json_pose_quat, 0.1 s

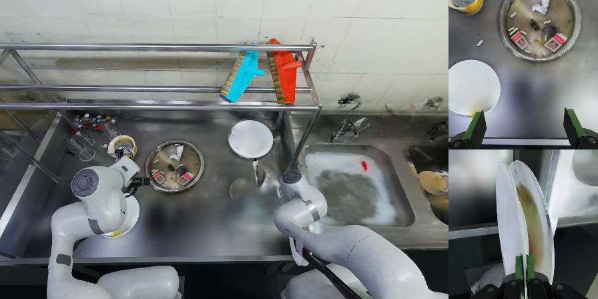R 248 -304 184, -17 -30 -94, 10 -95 29, 5. L 346 370 395, 46 0 -89, 4 -100 3, 88. Camera -97 35 1250, 57 -1 -82, -1 -100 0
{"right": {"position": [0.248, -0.304, 0.184], "rotation": [0.150, 0.984, 0.039, -0.092], "gripper": 0.005}, "left": {"position": [0.346, 0.370, 0.395], "rotation": [0.007, 0.971, 0.024, 0.239], "gripper": 0.088}}

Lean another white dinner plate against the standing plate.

{"right": {"gripper": 0.018}, "left": {"position": [0.356, 0.370, 0.388], "rotation": [0.003, 0.971, 0.023, 0.237]}}
